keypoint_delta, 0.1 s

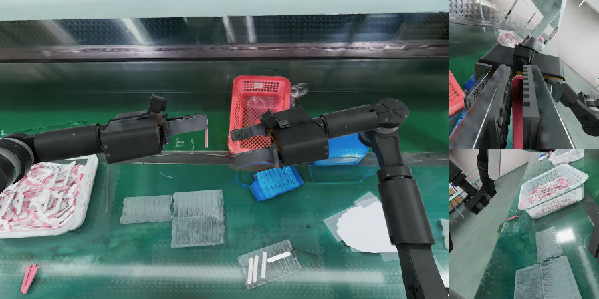R 14 406 265, -98 13 -15, -8 45 89, 80. L -56 341 273, 97 7 23, 22 -59 -78, 7. Camera 619, -3 84 53, 100 4 0

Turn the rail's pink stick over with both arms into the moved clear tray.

R465499500514422507487446488 L500500500499504505502496495
